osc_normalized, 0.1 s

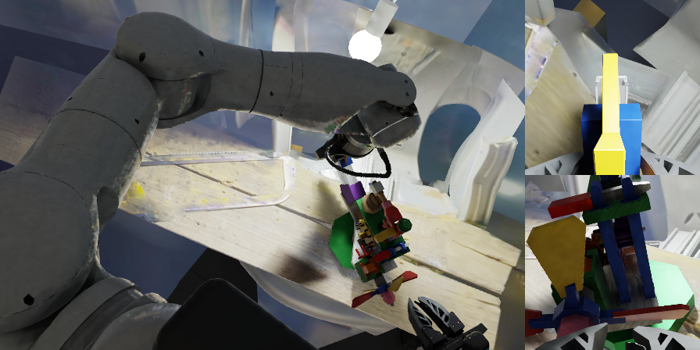R 281 -176 117, 40 84 -35, 84 -49 -23, 15. L 441 94 154, 8 12 -99, 87 -49 1, 25. Camera 78 26 972, 27 19 -94, 59 -81 0

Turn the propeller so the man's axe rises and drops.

[0.019, 0.006, 0.016, -0.052, -0.068, 0.008, 1.00, 0.000, 0.000, 0.000, 0.000, 0.000, 0.000, 1.00]
